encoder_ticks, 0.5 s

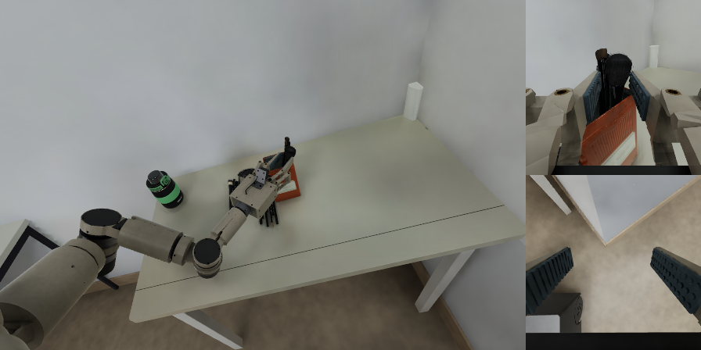R joints 117 -88 68 83 -11 -59 -154, 449 -433 -203, 41 -2 -91, -1 -100 2, 76. L joints 4 56 14 -99 38 73 -106, 701 318 159, 99 -6 -9, -7 -99 -14, 31. Base. Head 32 50. Camera 297 22 624, 51 49 -70, 47 -84 -25
3383,1043,2820,2989,1926,1373,299,76,2099,2685,2210,918,2477,2877,838,31,0,0,2048,2412,2615

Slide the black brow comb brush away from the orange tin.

3383,1043,2820,2989,1926,1373,299,76,2163,2713,2126,710,2319,3127,957,76,0,0,2048,2411,2615
